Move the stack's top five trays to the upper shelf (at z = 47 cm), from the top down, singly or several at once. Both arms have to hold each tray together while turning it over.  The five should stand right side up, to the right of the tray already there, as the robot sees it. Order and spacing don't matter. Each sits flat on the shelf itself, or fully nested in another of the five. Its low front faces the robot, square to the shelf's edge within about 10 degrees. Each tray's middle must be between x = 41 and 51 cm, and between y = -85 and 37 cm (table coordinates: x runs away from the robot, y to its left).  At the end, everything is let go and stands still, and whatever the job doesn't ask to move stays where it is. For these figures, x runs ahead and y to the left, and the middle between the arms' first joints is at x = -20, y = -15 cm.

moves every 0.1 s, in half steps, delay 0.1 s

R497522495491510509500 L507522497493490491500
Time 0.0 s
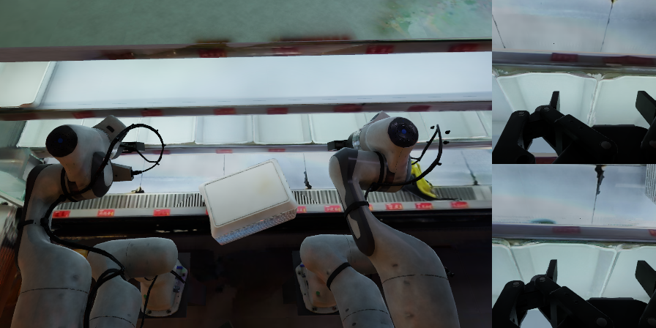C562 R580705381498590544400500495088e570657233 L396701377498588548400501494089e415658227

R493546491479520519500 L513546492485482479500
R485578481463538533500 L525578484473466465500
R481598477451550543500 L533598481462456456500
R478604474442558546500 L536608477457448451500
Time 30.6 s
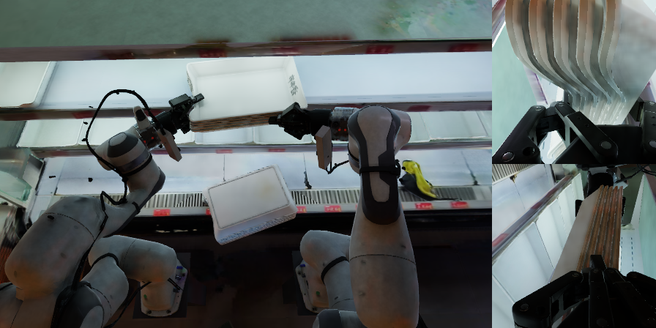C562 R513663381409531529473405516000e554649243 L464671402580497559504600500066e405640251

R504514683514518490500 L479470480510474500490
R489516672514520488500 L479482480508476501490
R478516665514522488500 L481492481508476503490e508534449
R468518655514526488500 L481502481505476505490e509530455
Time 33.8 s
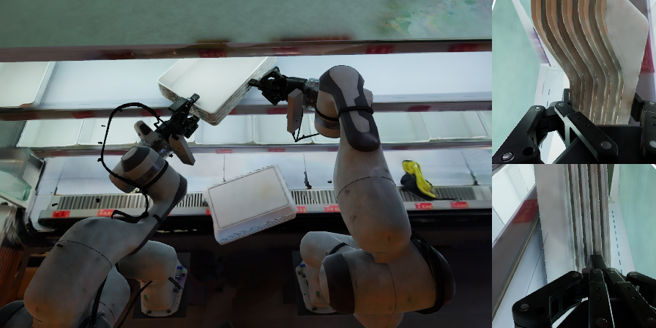C562 R499660413410518540488402516001e558635268 L461671403560495580509600500066e410646242

R589518552517516468500
R571510552516514474500
R551510548514510476500
R538512540514508478500
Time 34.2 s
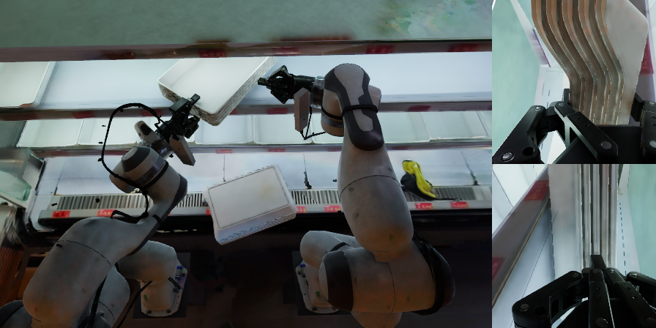C562 R506661416413522543483403515001e557635269 L461671402560495580508600500066e409646242

R533514537512508478500
R533514534511508479500
R534514532511508479500
R534514530512508478500
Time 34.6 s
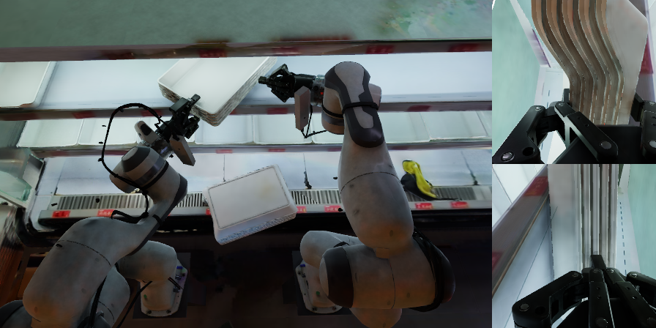C562 R506661417413522543483403514001e558634270 L461671402560495580508600500066e409646242

R534512530512508478500
R534512530512508478500
R534512530511508479500
R534512530511508479500
R534514530511508479500
R534514530511508479500
R534512530511508479500
R534512530511508479500
R500500500500500500500
hold
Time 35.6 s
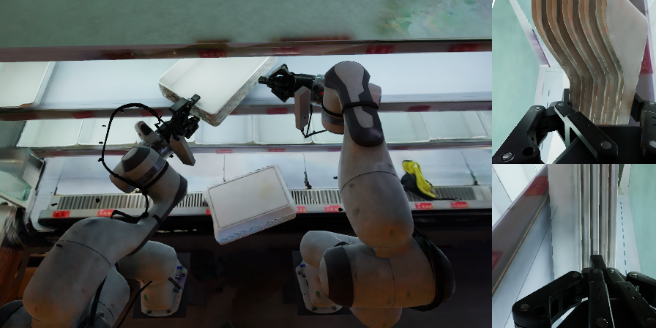C562 R506661417412522543482403514001e558634270 L461671402560495580508600500066e409646242

R503502505
R516506513505506495500
R522508518505508493500
R524508518507508491500
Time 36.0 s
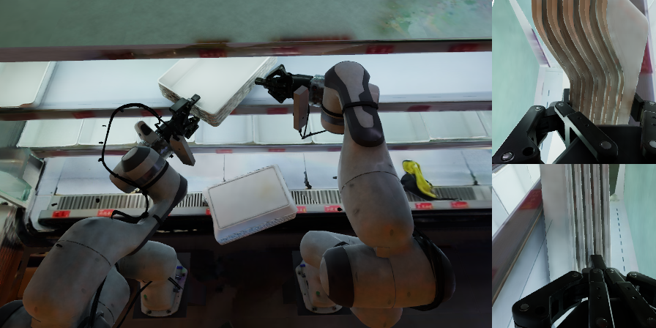C562 R503660415410520539485402517001e558634270 L461671402560495580507600500066e409646242

R524508518507508491500
R539514532513514480500
R557522547521518471500
R555522549521518471500
R548522542518514473500
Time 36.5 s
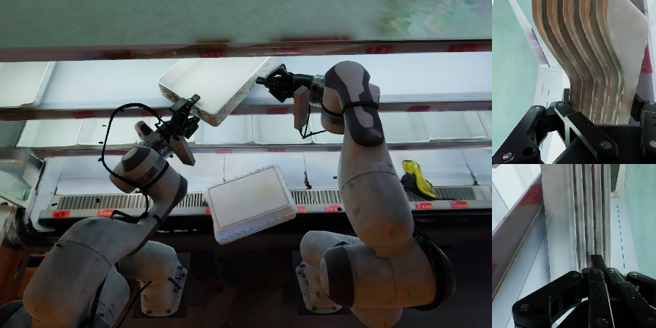C562 R504661416412521542484402515001e558634270 L461671402560495580507600500066e409646242

R539520534514512476500
R537518532512510476500
R536518530512510478500
R536516530512510478500
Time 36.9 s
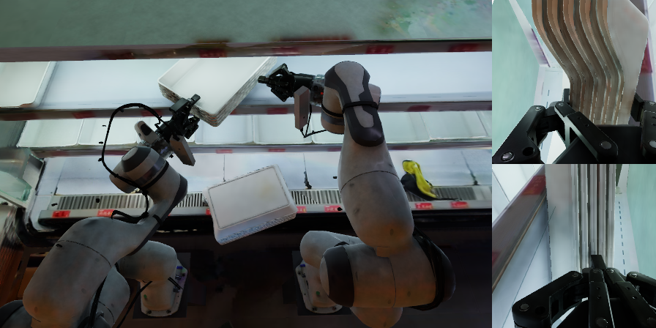C562 R506661418413521544483402514001e558634270 L461671402560495580507600500066e409646242

R536516530512510478500
R534516530512510478500
R534516530512510478500
R534516530512510478500
R534516530512510478500
R534516530512510478500
R527512524509508481500
R518506517506504489500
R509502509503502494500
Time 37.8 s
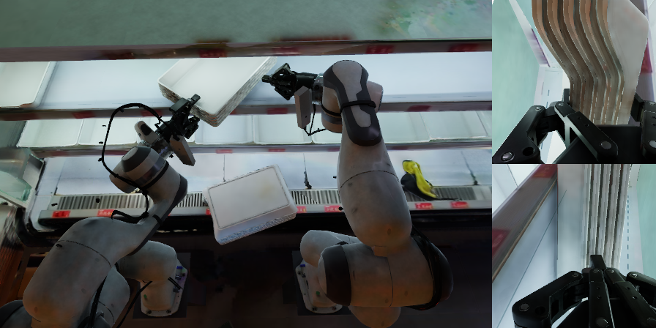C562 R509663420416526548476404511001e557634271 L461671402560495580507600500066e409646242

R505502505
R503504505
R503504505
R503504505
R503504505
R503502505
R503502505
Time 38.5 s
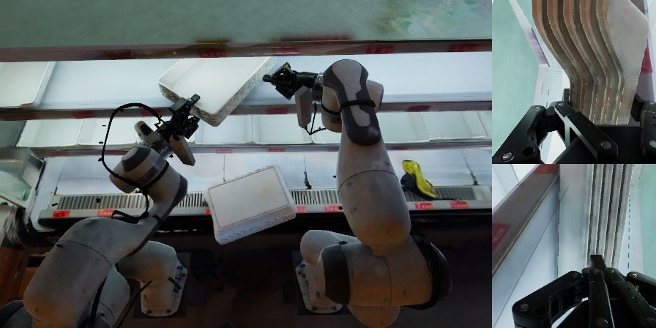C562 R510663421417527548475404510001e557634271 L461671402559496580507600500066e409646242

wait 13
R494498499 L500502500502500502490
R488496500500504500500 L502506500501500506490
R477496519500508500500 L502510498503496507490
R468494536502514502500 L502514498503494509490
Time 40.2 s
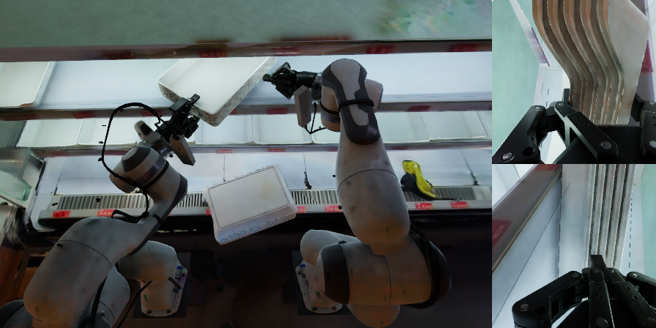C562 R509663422418528549473404510001e556634271 L461671403559496580507600500066e410646242

R459492552501518506500 L503518496502490510490
R456490562500520510500 L503524494500488512490
R451490565500522512500 L504530490500486514490
R441492568500520512500 L504536488500486516490
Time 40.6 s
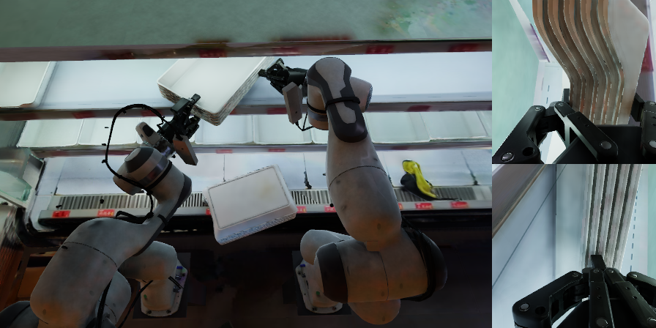C562 R506663428423529557472404511000e555634274 L461671403555496583507600501067e412646241

R431492566502522512500 L504536486500486516490
R423492563502520512500 L504536484500488516490
R416492558502520512500 L505536483500488514490
R411494553502520512500 L505534481500488514490
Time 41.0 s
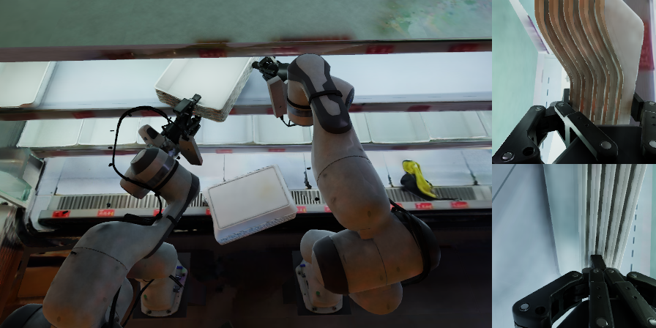C562 R501663437432526568476404513000e554633280 L461671403549496587506600501066e416647240

R406494544502518512500 L507536479500490514490
R405494540502518512500 L508534477500490512490e549532469
R415496527502512510500 L508536477500494514490e550534467
R500500500500500500500 L500500500500500500490
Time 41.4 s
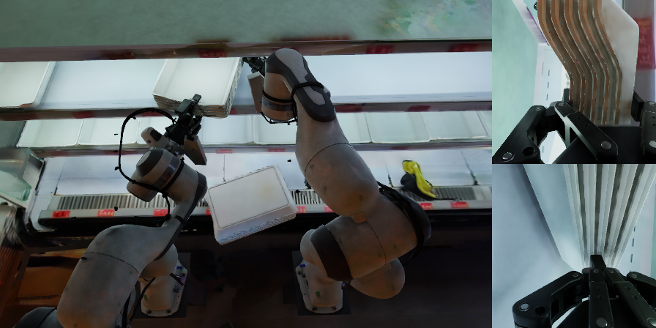C562 R493662444441523578480403514000e553632287 L461671403543496590506600501066e421648239

R500500500500500500500
R505500493
R498504488 L495500507
R496504487 L495500507
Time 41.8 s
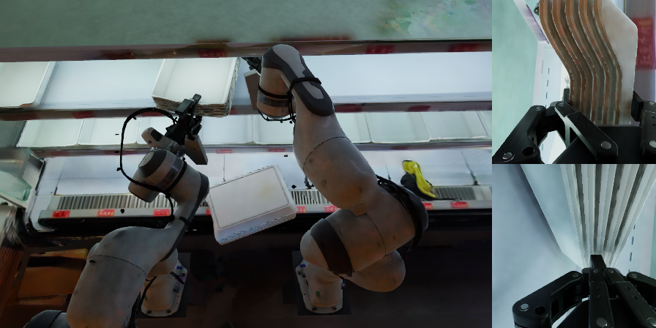C562 R493662446442523578479403513000e553631290 L461671403542496591506600501066e423649238

R498504488 L497500508e480486513
R498504488 L497500508e480486513
R516500472 L495502505505502507523
R535496455 L497502504508502513523
R557492432 L498506500508502515523
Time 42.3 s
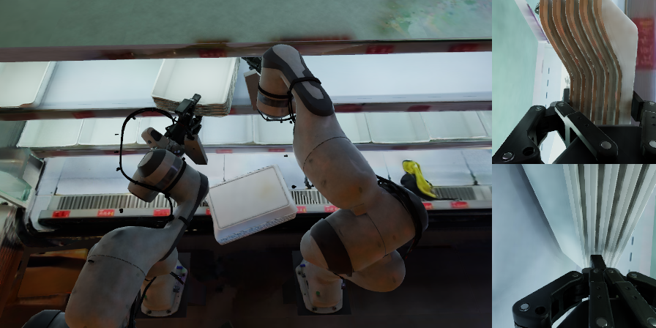C562 R493662446443523579479403513000e554632289 L461671403542496591507600501069e423649238

R571490408 L501512494506502515516e518512491
R582488377495492505500 L498526490501500516500e521516485
R590488354490484511500 L498530488501500516500
R596492337488476514540 L496530487501500516500
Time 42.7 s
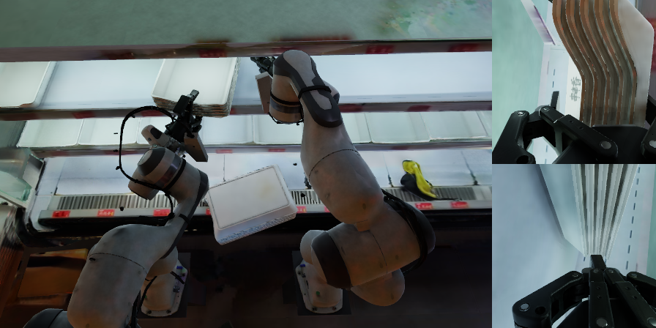C562 R502660441441523577478403513000e554633280 L461668405542493590508600504089e424649239

R601496330485472516540 L496530485501500516500
R594502337486476514540 L494530485501500516500e527524480
R585506347488480510540 L494530485500500516500e530524478
R573508360493484509540 L494530485501500516500
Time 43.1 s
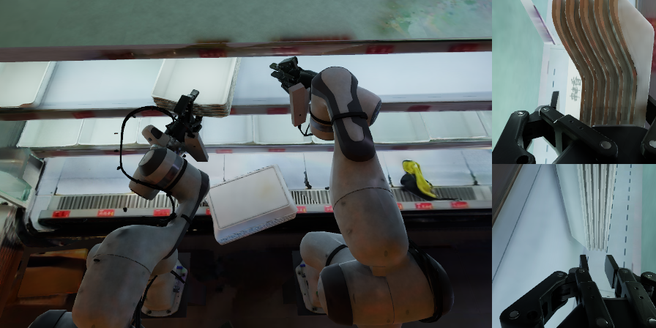C562 R518658423431525568480403515031e557637263 L461668405542493591508600504089e426649238

R563506370493484507540 L494530485501502516500
R559506380495488505540 L494530485501502516500
R556504389495490505528 L494530485501504516500e523524481
R536504414497494506516 L494530485501504516500e523524481
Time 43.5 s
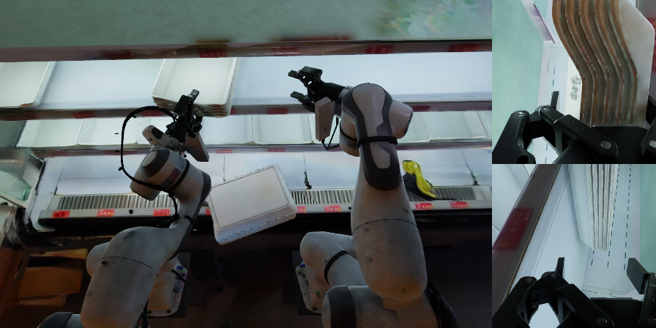C562 R530658409427527563478404516079e558642251 L461668405541493591508600504089e429651238

R514504435497496508500 L494530485501504516500
R499506453497498508500 L494530485501504518500
R494506463495498507500 L494530485501504518500
R493506465495498505500 L494530485501504518500
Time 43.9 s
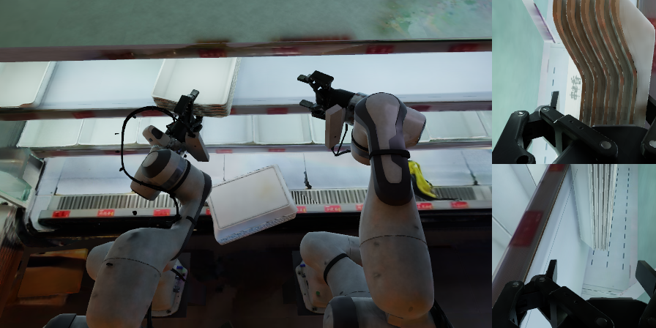C562 R533658404426526562478404515089e559645247 L462668405541493591509600504089e430651237

R493504467497498506500 L494530485501504518500
R495504467497498506500e509520471 L494530485501504518500
R495502467497498506500 L494530485501504518500
R495502467497498508500 L494530485501504518500
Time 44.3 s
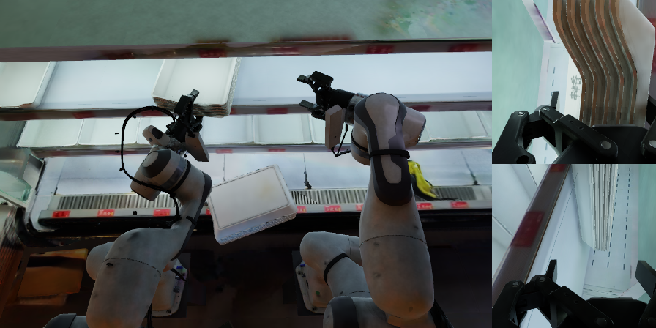C562 R533659404426527562478404516089e559645247 L462668405541493591509600504089e430651237

R493502467497498508500 L494530485501504518500
R493502467497498508500 L494530485501504518500
R493502467497498508500 L494530485501504518500
R493502467497498508500 L494530485501504518500
R493502467497498508500 L494530485501504518500
R493500469499498506500 L494530485501504518500
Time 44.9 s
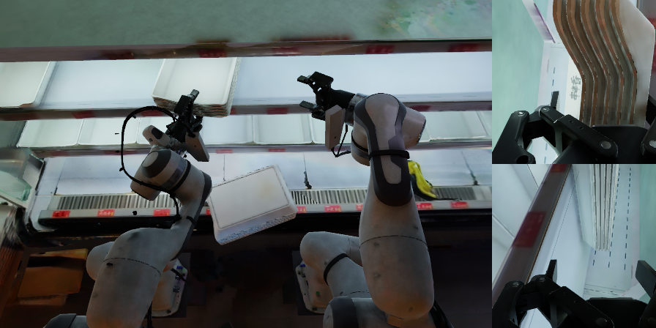C562 R533659404426527561479404516089e559646246 L462668405541493591509600504089e430651237

R494498473 L494530485501504518500
R495496481 L494530485501504518500
R498498490 L494530485501504518500
R499498496 L494530485501504518500
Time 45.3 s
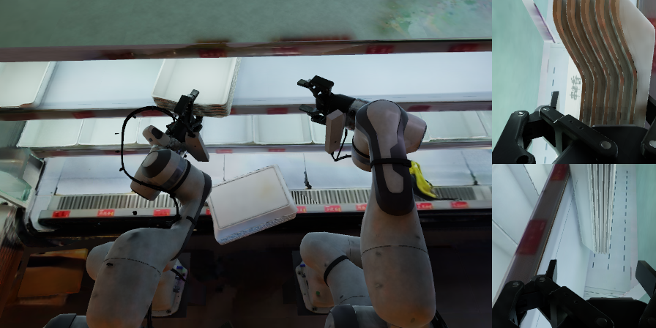C562 R533659400425526561480403516089e560648243 L462668405541493591509600504089e431651237

L494530485501504518500
L494530485501504518500
L494530485501504518500
L495556479501504518500
L494582471501504518500
L495580453501504518500
L490580436499500518500e510572433
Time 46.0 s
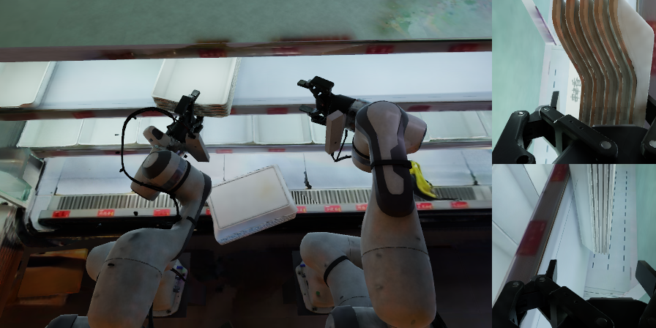C562 R533659400425526561480403516089e560648243 L463668404543491590509599505089e431652236

L475574399497502520500e469602400
L464570367495504519500
L455554363495510521500
L447538372497514520500
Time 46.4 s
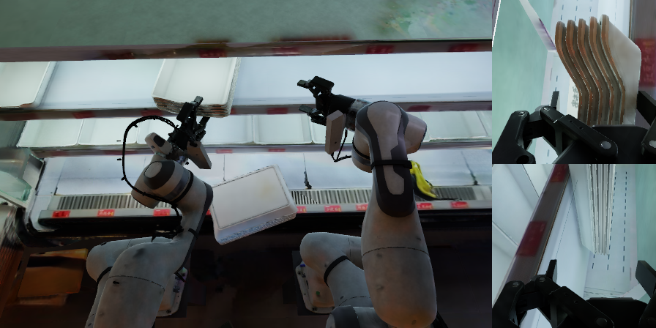C562 R533659400425525561481403516089e560648243 L465668396545491589509599505089e428658230

L447504411501516516500
L453484450504516515500
L464490486501510516500
L474502512495504519500
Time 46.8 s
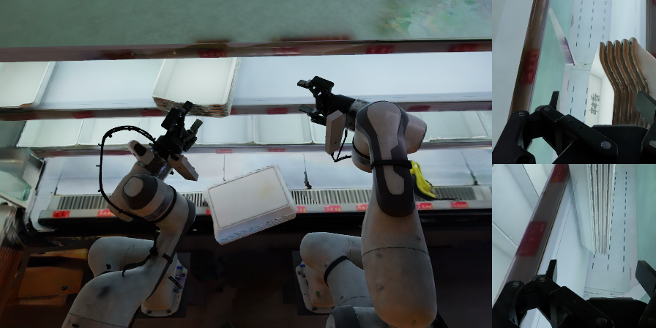C562 R533659400425525561481403516089e560648243 L461654383553484583513599510089e412668220

L487532520493500521500
L496558526488498524500
L498582528486498524500e482468524
L494592527486496526500e480470521
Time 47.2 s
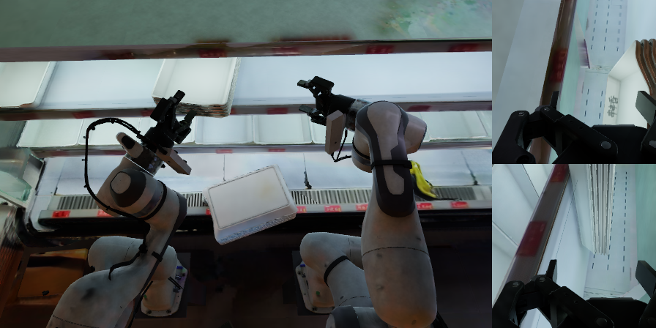C562 R533659400425525561481403516089e560648243 L460644383554480582515598514089e409667221

L492594525486496526500
L495596521488496526500
L495596517488496526500
L496596516488496526500
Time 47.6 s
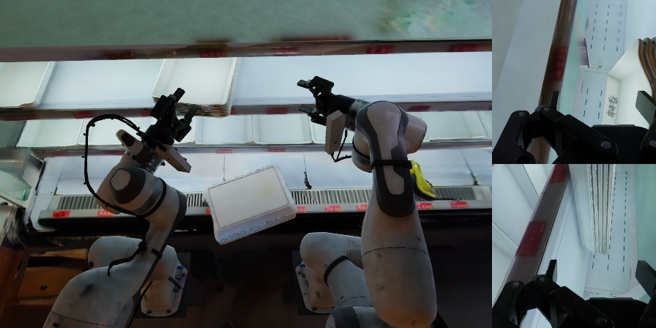C562 R533659400425525561481403516089e560648243 L459644384554481582516598513089e409665222

L496594516488496526500
L496594516488496526500
L496594516488496526500
L496596516488496526500
L496596516487496528500
L500588512490500525500
L501578508492500523500
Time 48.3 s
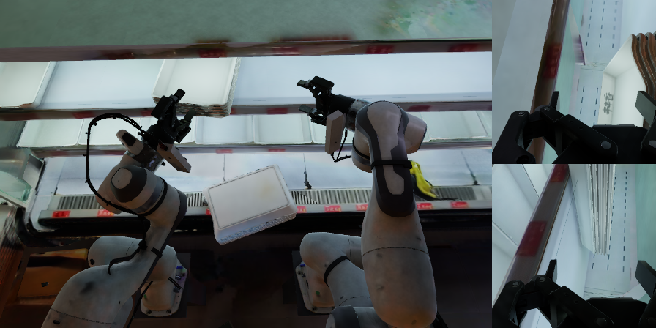C562 R533659400425525561481403516089e560648243 L459647385554484583514598511089e409664223

L499572504495500521500
L497568504495500521500
L498568502495500521500
L498568502495500521500
L498568502495500521500
L498568502495500521500
L498568502495500521500
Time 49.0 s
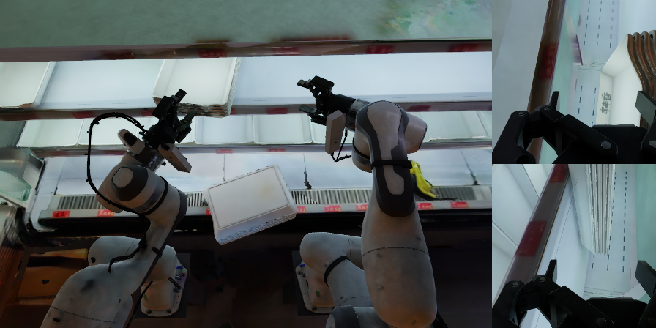C562 R533659400425525561481403516089e560648243 L459648386554485583512599510089e408664223

L500560502495500517500
L500542500496500512500
L498520500
L498508502
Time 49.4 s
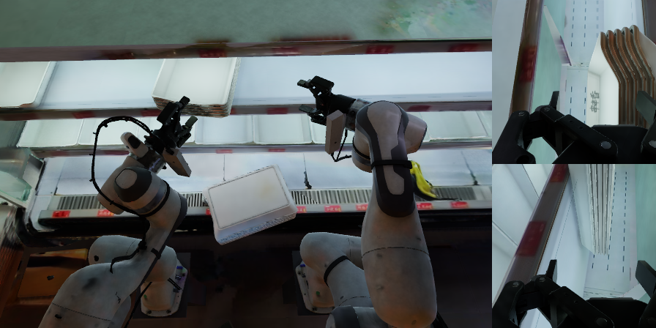C562 R533659400425525561481403516089e560648243 L459655386555491583505600508089e407664224

L496504501
L496504501
L496504501
L496504501
L496504501
L498502502
hold
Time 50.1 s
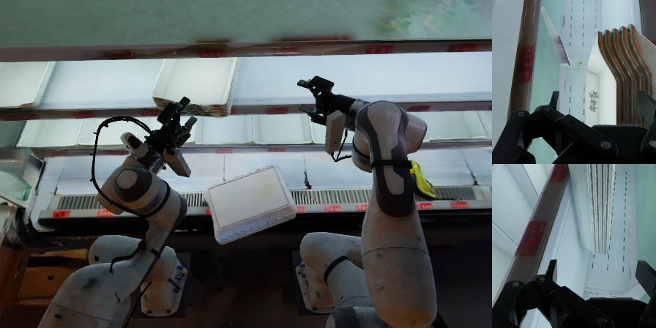C562 R533659400425525561481403516089e560648243 L459656386555491583504600508089e407663224

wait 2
L499500518
L498498536
L499498559
L500492577
L504488592
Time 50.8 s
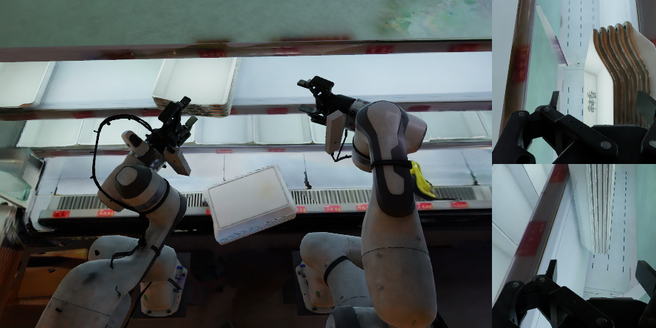C562 R533659400425525561481403516089e560648243 L459657389556492583502600508089e408661226

L509484601
L518484606501498494500
L525482609501496494500
L531482612501496494500
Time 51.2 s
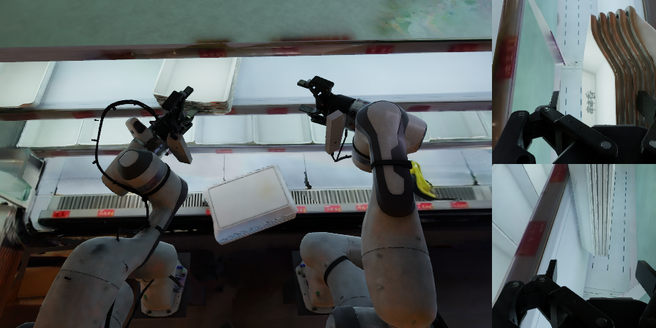C562 R533659400425525561481403516089e560648243 L460658399556493582501600507089e414651235

L536482617501496494500
L535484613501496494500
L533484610503496494500
L527486601503496494500
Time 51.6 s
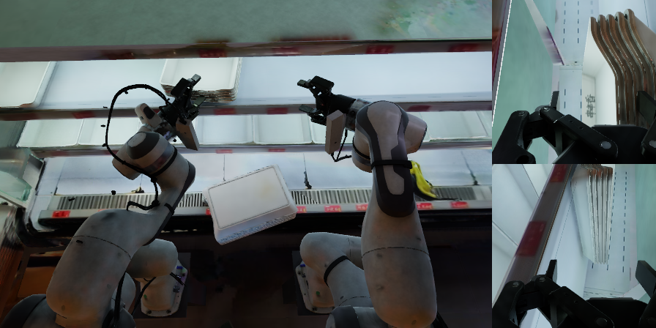C562 R533659400425525561481403516089e560648243 L465658410556494582501600507089e420643246

L520486590503496494500
L514486555501496492500
L508488524501496492500
L505488470503496492500
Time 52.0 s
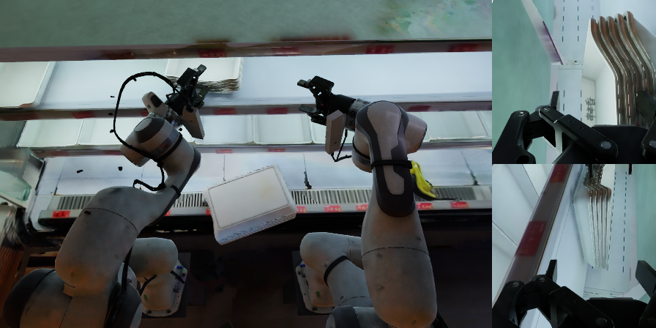C562 R533659400425525561481403516089e560648243 L467658419556494582501600507089e422638255

L505488430503496494500
L506488400503496494500
L504484373505498495500
L500478383505498491500
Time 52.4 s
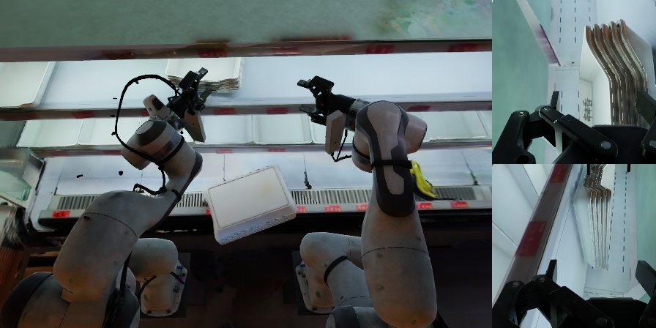C562 R533659400425525561481403516089e560648243 L469659415556496583500600505089e421640252

L493478402506498489500
L490482434504498488500
L490486458504498488500
L492488474502498490500
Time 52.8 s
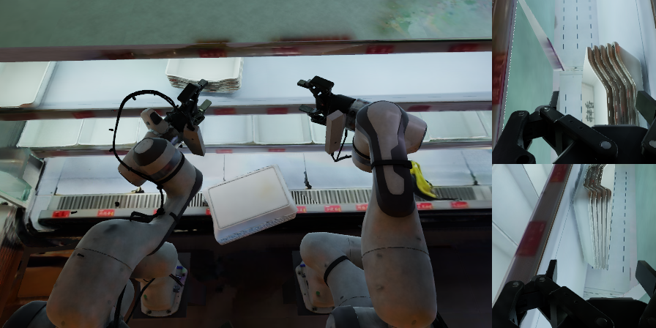C562 R533659400425525561481403516089e560648243 L469658403556495583499600507089e418646241

L495488481502498490500
L495486483502498490500
L495486483502498490500
L495486483502498490500
L495486483502498490500
L495486483502498490500
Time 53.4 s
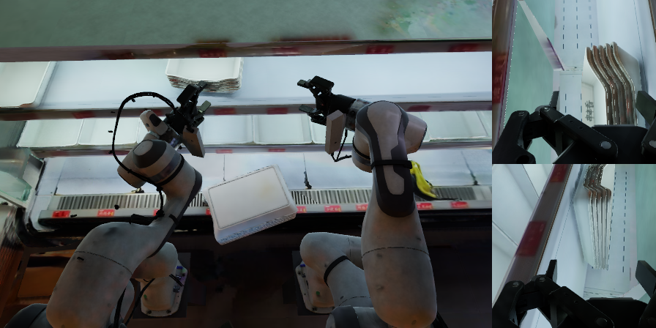C562 R533659400425525561481403516089e560648243 L469658403556494583499600507089e418647240

L495486483502498490500
L497488483503498492500
L498492488
L499496492
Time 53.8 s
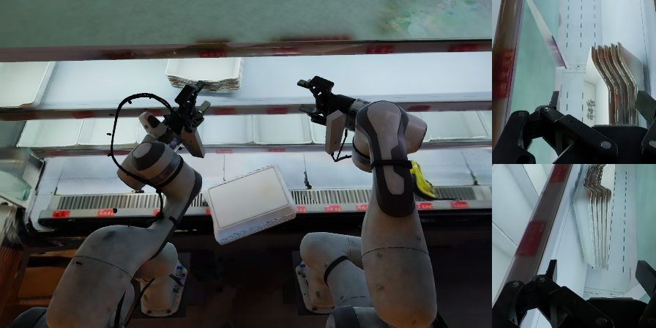C562 R533659400425525561481403516089e560648243 L468656402555492583503600507089e418648238

L503498494
L503498496
L505498497
L505498497
L505498497
L505498497
L505498497
L505498497
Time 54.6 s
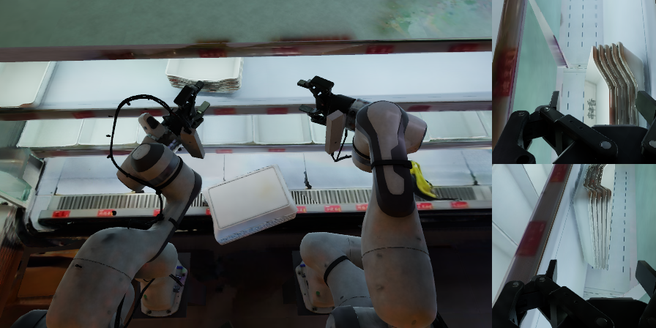C562 R533659400425525561481403516089e560648243 L468656401555492583504600508089e418649238

L502500498
hold
hold
L496500501
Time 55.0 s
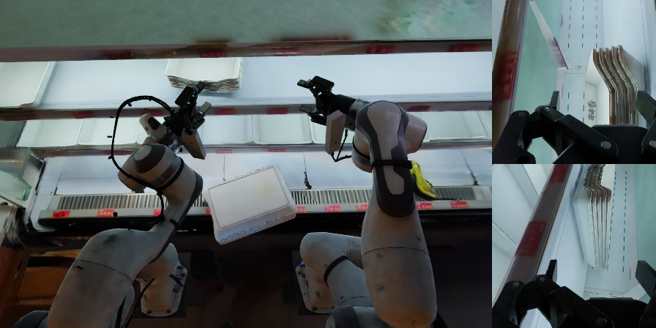C562 R533659400425525561481403516089e560648243 L468656400555491583504600508089e418649237

L495498503
L498498502
hold
hold
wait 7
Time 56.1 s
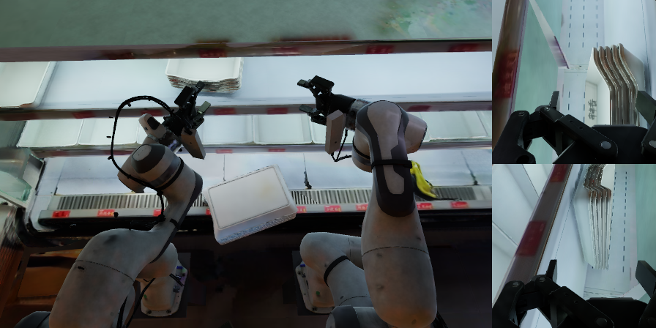C562 R533659400425525561481403516089e560648243 L468656401555491583504600508089e419649237

hold
hold
hold
hold
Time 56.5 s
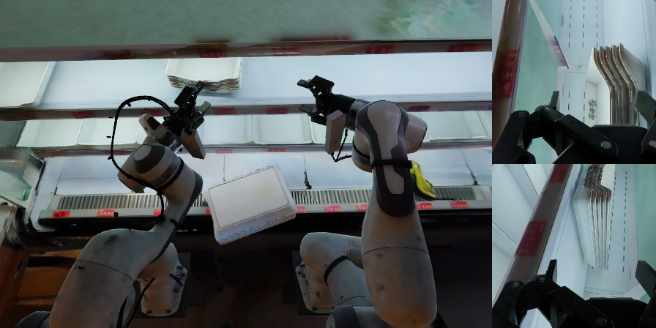C562 R533659400425525561481403516089e560648243 L468656401555491583504600508089e419649237

done
